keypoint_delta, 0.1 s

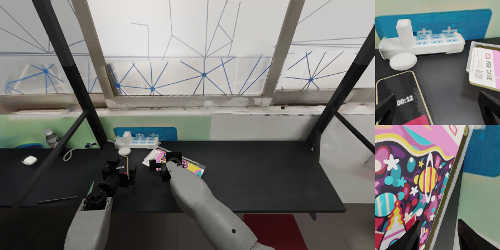R -60 674 551, -1 63 78, -2 -78 63, 41. L -278 666 507, 15 31 94, 99 0 -16, 90. Base. Camera 747, 0 64 76, 100 1 0

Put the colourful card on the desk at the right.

R495500492498498502498505496 L500500500496500501505500499
